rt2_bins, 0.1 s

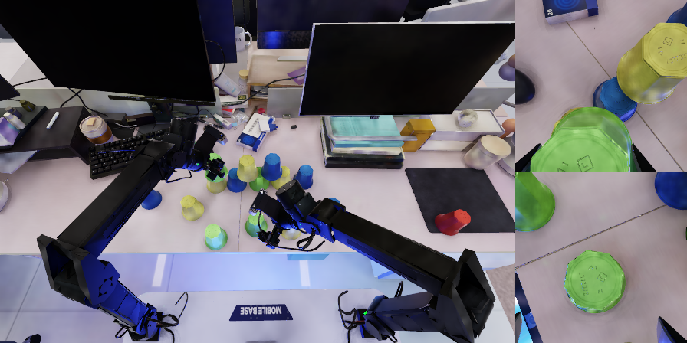R 263 -20 103, 26 52 -82, 89 -45 0, 87. L 421 140 177, 46 -34 -82, -61 -79 -1, 54. Camera -1 8 805, 53 0 -85, -1 -100 0

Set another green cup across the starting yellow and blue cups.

0 130 133 121 128 128 128 1 131 125 122 128 128 128 140
